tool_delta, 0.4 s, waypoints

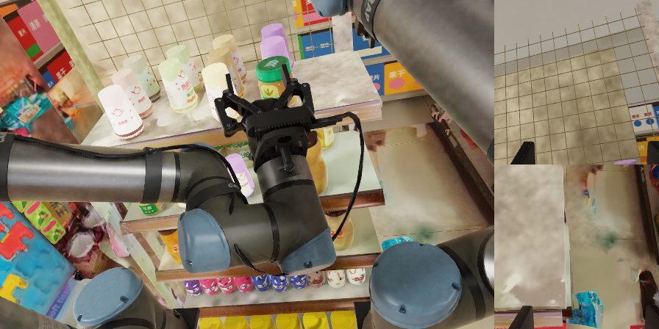R 216 294 648, 5 88 47, 100 -2 -8, 88. L -46 244 537, -9 -47 88, 97 14 17, 88. Camera 1231, -15 62 77, 97 24 0

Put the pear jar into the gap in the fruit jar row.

L323581466479496504500
